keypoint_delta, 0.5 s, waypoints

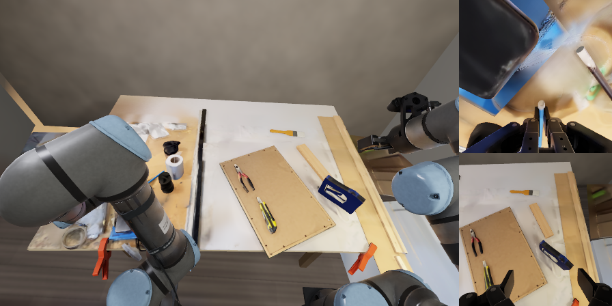R 446 470 437, 3 88 48, 100 -1 -5, 88. L -387 884 569, 29 90 33, -76 1 65, 9. Camera 899, 2 75 66, 100 -3 0

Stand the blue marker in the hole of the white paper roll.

L505437516496515459486510477
